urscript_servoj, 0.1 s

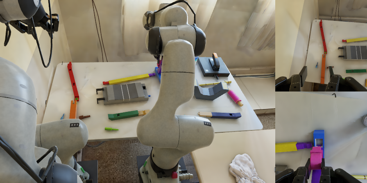R joints -7 47 -4 -73 0 104 -16, 663 -329 109, -26 -2 -96, 11 -99 -1, 22. L joints 10 -63 -4 -139 -5 101 2, 312 223 530, 42 4 -90, 9 -100 0, 48. Camera -317 -1 922, 66 -13 -74, -12 -99 7
servoj([-0.1222, 0.8159, -0.0755, -1.2666, -0.0079, 1.8069, -0.2854]) # right
rq_move(190) # right
servoj([0.1699, -1.0945, -0.0720, -2.4287, -0.0794, 1.7659, 0.0375]) # left
rq_move(117) # left

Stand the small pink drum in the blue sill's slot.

servoj([-0.1178, 0.8606, -0.0788, -1.2554, -0.0133, 1.8468, -0.2740]) # right
rq_move(255) # right
